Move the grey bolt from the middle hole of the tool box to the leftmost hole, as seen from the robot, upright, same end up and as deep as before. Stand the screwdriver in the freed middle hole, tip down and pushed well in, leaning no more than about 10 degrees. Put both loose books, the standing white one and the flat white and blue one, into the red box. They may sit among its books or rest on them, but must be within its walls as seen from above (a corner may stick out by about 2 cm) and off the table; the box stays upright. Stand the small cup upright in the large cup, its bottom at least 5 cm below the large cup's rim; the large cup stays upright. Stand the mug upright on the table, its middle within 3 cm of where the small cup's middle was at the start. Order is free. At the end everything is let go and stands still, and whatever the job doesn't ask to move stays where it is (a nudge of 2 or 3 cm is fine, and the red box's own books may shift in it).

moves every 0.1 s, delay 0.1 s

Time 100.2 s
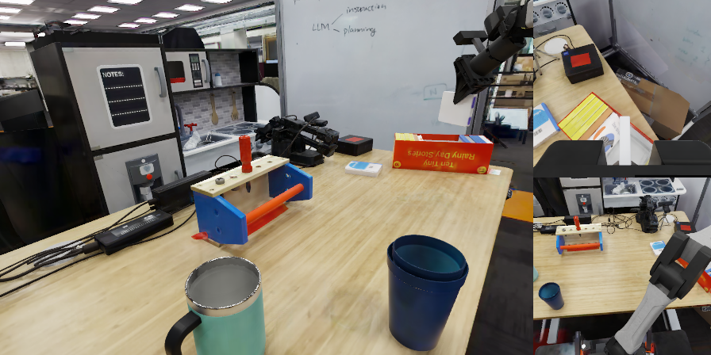C521 R639534473475566571594500533009

R501516510496502498492
R501517509496502498492
R501517509496502498492
R500516509496502498492
R500517507496502499492
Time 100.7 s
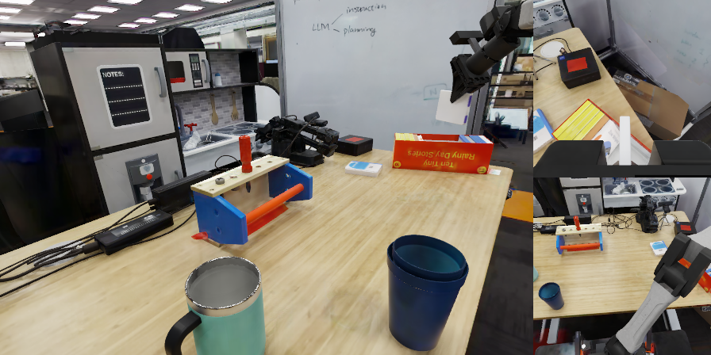C521 R640534477476566571595500532009

R500517504496502499492
R500517501496502498492
R500517500496502498492
R500517500496502498492
R500517500496501498492
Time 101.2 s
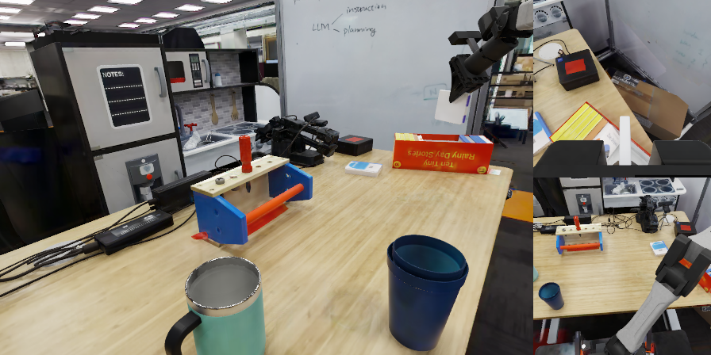C521 R640534479476566571595500531009

R499515500497501499492
R500510500
R501504500
R501502500
hold
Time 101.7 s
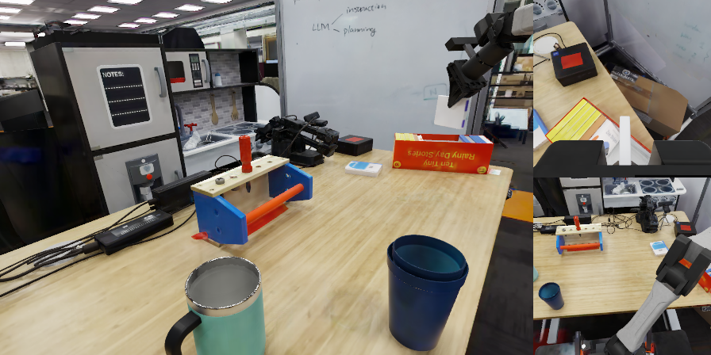C521 R640537479478568570595500530009

hold
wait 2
R500502499
R500502499
R500502498
R500503498
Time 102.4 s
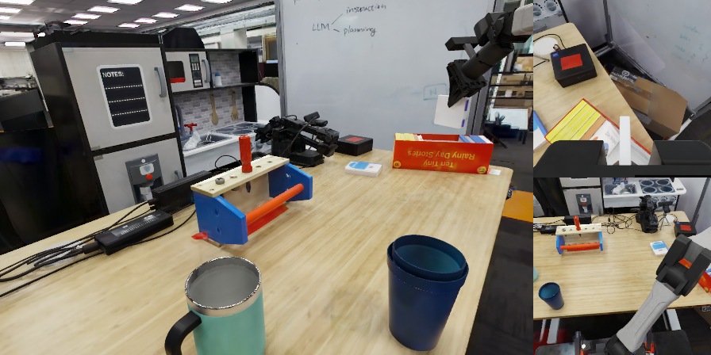C521 R640537479478568570595500530009

R500507498497500500492
R500511497497500500492
R500516499496500500492
R500522499495500500492
R500527499494500500492
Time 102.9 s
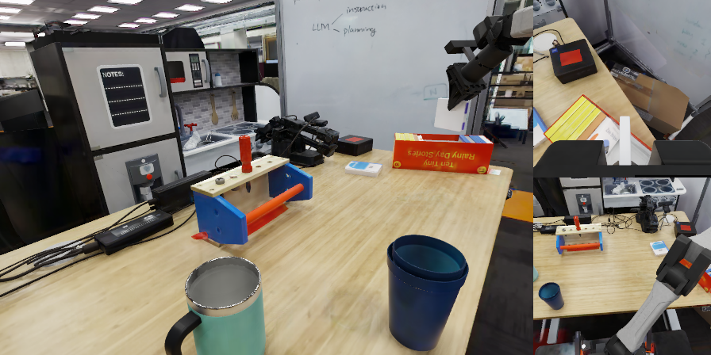C521 R640540478478570568595501530009

R500528499494500500492
R500525499495500500492
R500523499495500500492
R502525498499503500492
R504529498502505500492
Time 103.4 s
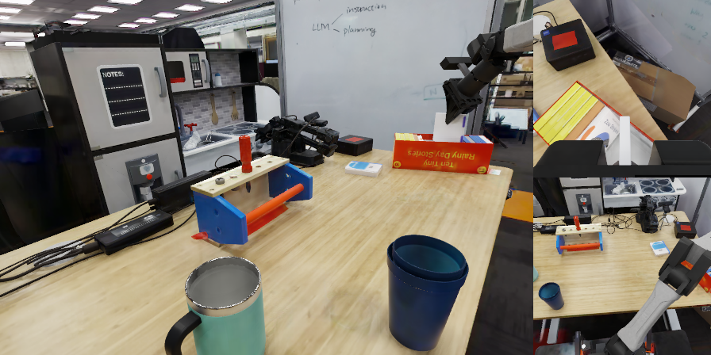C521 R640551478478574564595503530009

R503522494501505500492
R504509492502505500492
R504494500507506499492
R503492498506506499492
R503484500506504499492
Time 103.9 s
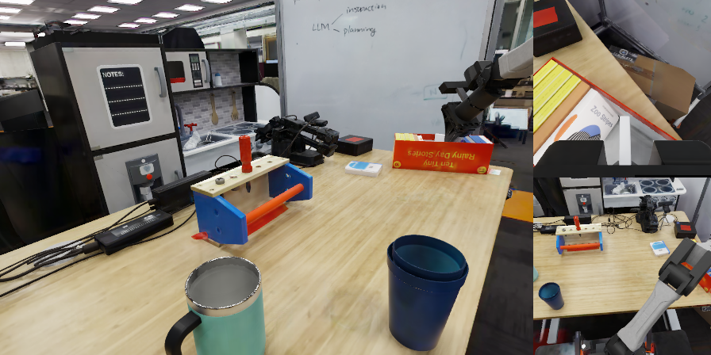C521 R641568476482574565597503524009

R502482500505504500492
R503485500505504500492
R503488499504504499492
R504491498503504499492
R504494498503504499492
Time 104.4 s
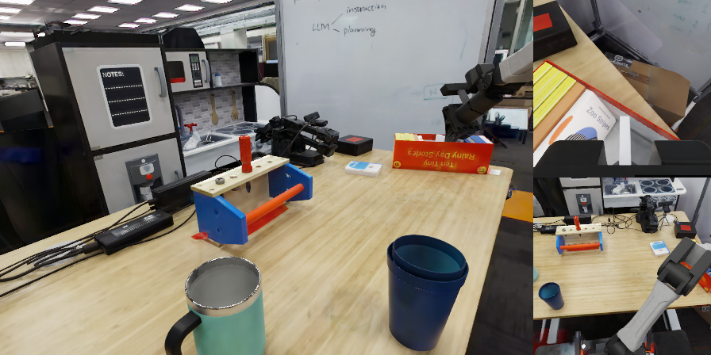C521 R641569477484570570598502521009

R504497497502504499492
R505498496501503499492
R505498495500503499492
R505498495
R505498494
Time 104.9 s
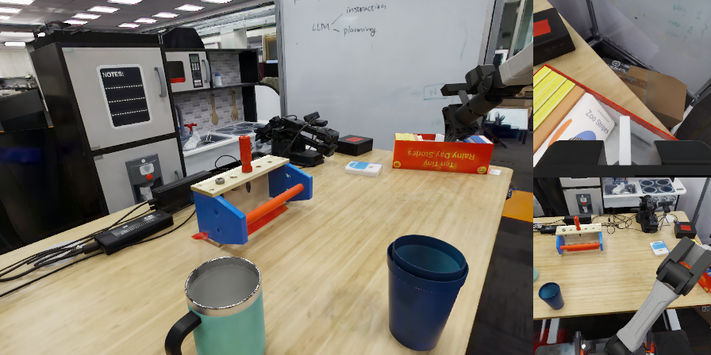C521 R641569477486567572598501519009

R505498494
R505498494
R504498495
R503498497
R503497498
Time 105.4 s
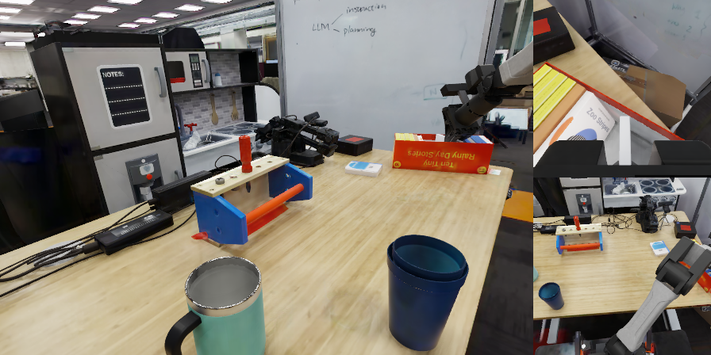C521 R641569477486568572598500518009

R503497498
R503497499
R502498500
R502498501
R502498501
R502498501
R502498501
R502498501
R502498501
R502498501
R502498501501500500518
R502498501501500500518
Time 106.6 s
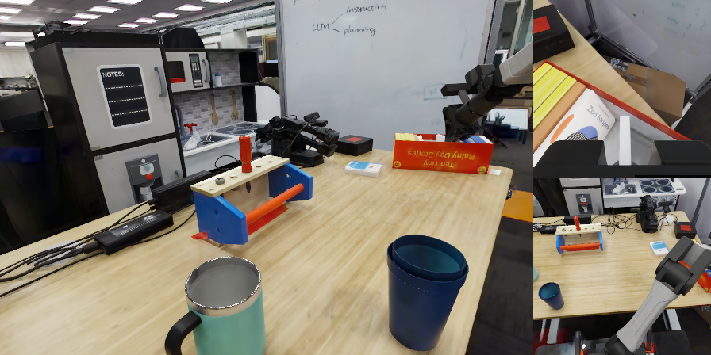C521 R641569476487569572598500518009

R502498501501500500516
R504501501
R503502501
R503502501
R503482508505500499500
R503462516509500499500
R503449516509500499500
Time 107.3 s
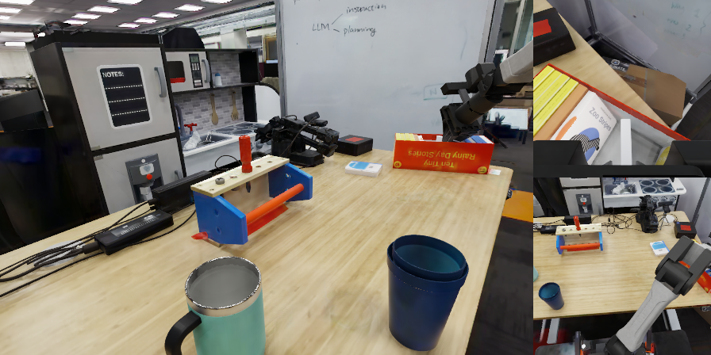C521 R641567476487568572599501517026

R501438516509499499500
R480444513510497500506
R460455509511494501506
R460470506509494501500
R448485498505493502508
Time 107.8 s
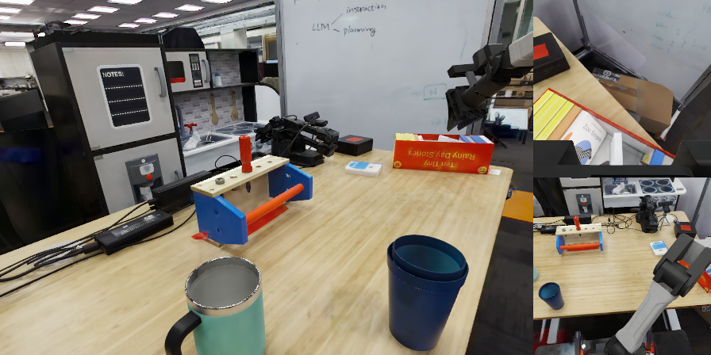C521 R643554478491563577599497514032

R443495494503493503508
R440496491502494504505
R451492495503495504500
R451487496504495504507
R450485495505495504508
